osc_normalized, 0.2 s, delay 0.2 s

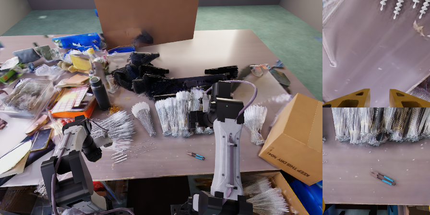R 274 -231 302, 48 2 -88, 0 -100 -2, 94. L 256 269 85, -1 -1 -100, -79 -62 1, 16. Camera -119 -34 854, 66 -4 -75, -6 -100 0

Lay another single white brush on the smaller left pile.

[0.000, 0.000, 0.000, 0.000, 0.000, 0.000, -1.00, 0.013, -0.214, -0.091, -0.005, 0.021, -0.059, 0.68]
